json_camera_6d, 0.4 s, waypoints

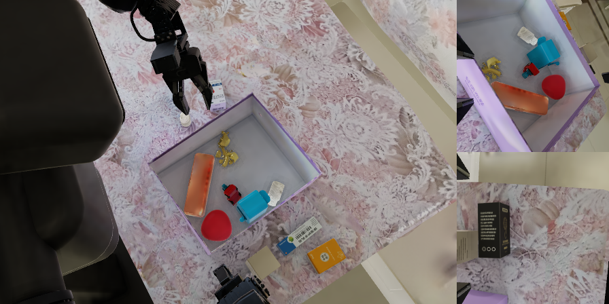R 29 291 810, 8 25 96, -60 -76 25, 102. L -70 -104 895, 27 82 50, -96 21 18, 44. Camera 955, 0 -34 -94
{"right": {"position": [0.029, 0.291, 0.810], "rotation": [-0.797, 0.597, -0.093, -0.599, -0.761, 0.248], "gripper": 0.102}, "left": {"position": [-0.070, -0.104, 0.895], "rotation": [-0.041, 0.528, -0.848, -0.961, 0.213, 0.179], "gripper": 0.044}}

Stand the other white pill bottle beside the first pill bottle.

{"right": {"position": [0.029, 0.291, 0.810], "rotation": [-0.797, 0.596, -0.092, -0.598, -0.761, 0.249], "gripper": 0.103}, "left": {"position": [0.008, -0.024, 0.834], "rotation": [-0.201, 0.791, -0.579, -0.936, 0.020, 0.352], "gripper": 0.045}}
